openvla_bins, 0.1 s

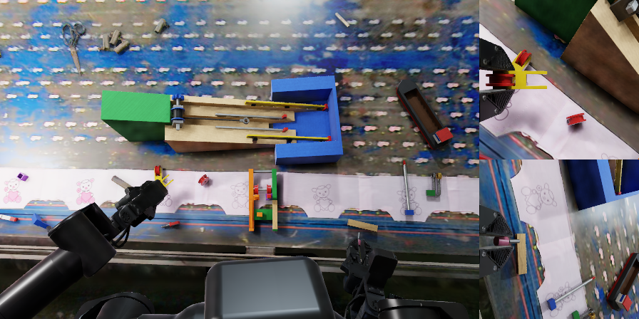R 317 227 946, 21 -41 89, 96 25 -12, 12. L -247 89 1046, 17 -26 95, 62 78 10, 23. Camera 1102, -7 -24 -97

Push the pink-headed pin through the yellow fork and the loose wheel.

108 125 129 128 124 113 0 131 133 136 117 127 116 21
